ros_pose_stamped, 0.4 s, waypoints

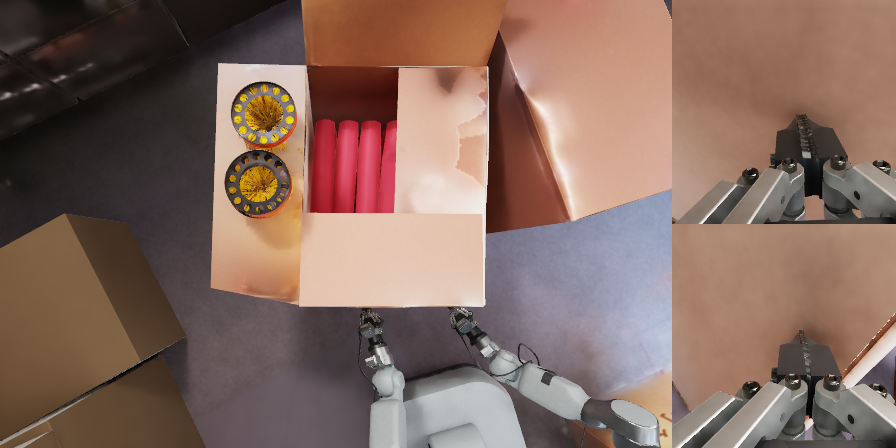R 474 -77 415, 86 35 -37, 47 -82 32, 0. L 545 209 425, 92 2 -38, 18 -90 39, 0. Camera 723 268 1794, 8 -2 -100, -24 -97 0
right_pose: {position: {x: 0.4737, y: -0.0773, z: 0.4151}, orientation: {x: -0.774, y: -0.297, z: -0.560, w: 0.008}}
right_gripper: {position: 0.0000}
left_pose: {position: {x: 0.5454, y: 0.2094, z: 0.4254}, orientation: {x: 0.809, y: 0.191, z: 0.543, w: 0.115}}
left_gripper: {position: 0.0000}

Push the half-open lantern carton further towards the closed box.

right_pose: {position: {x: 0.4993, y: -0.1123, z: 0.4245}, orientation: {x: -0.774, y: -0.282, z: -0.566, w: -0.012}}
left_pose: {position: {x: 0.5613, y: 0.1781, z: 0.4494}, orientation: {x: 0.802, y: 0.180, z: 0.555, w: 0.131}}
